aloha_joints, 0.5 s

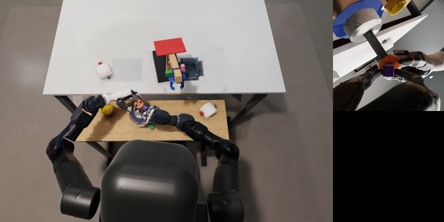R joints -40 -19 60 16 -101 4 -46, 412 84 100, 65 72 -25, -52 66 55, 15, tips -1 93 167, 6 134 172, -6 102 117, -26 105 118, -44 107 116. L joints -37 41 -31 4 -11 12 -37, 437 110 101, -27 -81 -52, 95 -32 0, 46, tips -6 73 182, -5 140 187, 9 98 122, 27 101 123, 45 104 119. Camera 12 -37 1085, 37 1 -93, 4 -100 0
[-0.647, 0.720, -0.544, 0.064, -0.189, 0.203, -0.651, 0.50, -0.006, 0.073, 0.182, -0.005, 0.140, 0.187, 0.009, 0.098, 0.122, 0.027, 0.101, 0.123, 0.045, 0.104, 0.119, -0.697, -0.328, 1.039, 0.287, -1.755, 0.078, -0.805, 0.17, -0.001, 0.093, 0.167, 0.006, 0.134, 0.172, -0.006, 0.102, 0.117, -0.026, 0.105, 0.118, -0.044, 0.107, 0.116]

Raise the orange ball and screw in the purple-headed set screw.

[-0.646, 0.717, -0.545, 0.068, -0.191, 0.189, -0.652, 0.33, -0.006, 0.073, 0.182, -0.005, 0.140, 0.187, 0.009, 0.098, 0.122, 0.027, 0.101, 0.123, 0.045, 0.104, 0.119, -0.631, -0.298, 0.993, 0.250, -1.744, 0.096, -0.736, 0.00, -0.001, 0.093, 0.167, 0.006, 0.134, 0.172, -0.006, 0.102, 0.117, -0.026, 0.105, 0.118, -0.044, 0.107, 0.116]
